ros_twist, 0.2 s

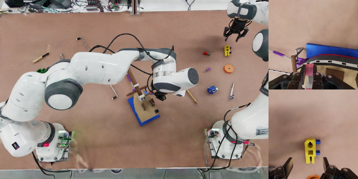R 620 -675 95, -28 -9 -96, -17 -98 14, 63. L 222 -88 145, 14 37 -92, -85 -42 -30, 15. Camera -85 18 1042, 34 0 -94, -1 -100 -1

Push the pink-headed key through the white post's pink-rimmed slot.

right_twist: {linear: {x: 0.000, y: 0.000, z: 0.000}, angular: {x: 0.00, y: 0.00, z: 0.00}}
right_gripper: {position: 0.063}
left_twist: {linear: {x: 0.001, y: 0.000, z: -0.002}, angular: {x: 0.03, y: -0.01, z: 0.01}}
left_gripper: {position: 0.000}
